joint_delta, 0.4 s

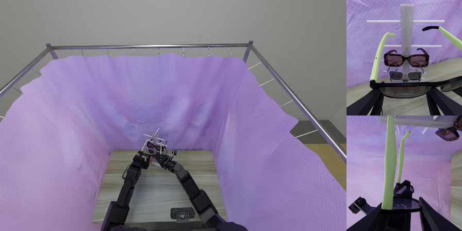R joints -28 -4 31 -90 -98 -23 23, 505 134 357, 56 83 3, 8 -2 -100, 40. L joints 22 -29 -14 107 36 1 -49, 523 215 352, 88 -33 -34, -36 -93 0, 55. Camera -48 44 1371, 68 -2 -73, -3 -100 0

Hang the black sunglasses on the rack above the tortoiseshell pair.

R439479463584427441460460 L625512455364557454414495
